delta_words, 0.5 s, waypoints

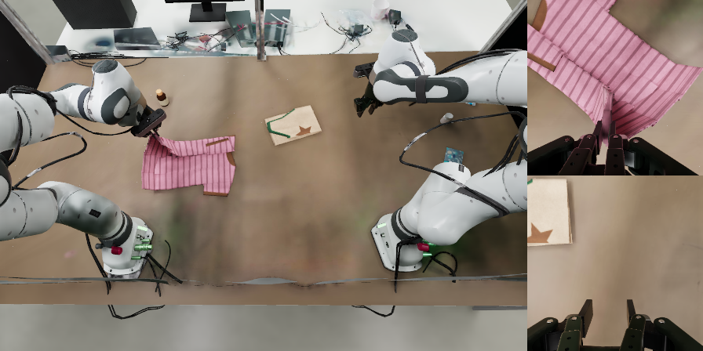R 387 889 699, 0 100 1, 96 0 26, 44. L -447 908 617, 3 100 0, -70 2 -72, 12. Camera 1099, -2 90 43, 100 2 0

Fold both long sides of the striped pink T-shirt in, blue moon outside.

R right 0 tipaway 0 close 1 L left 44 down 66 away 18 cw 19 tipleft 2 close 12
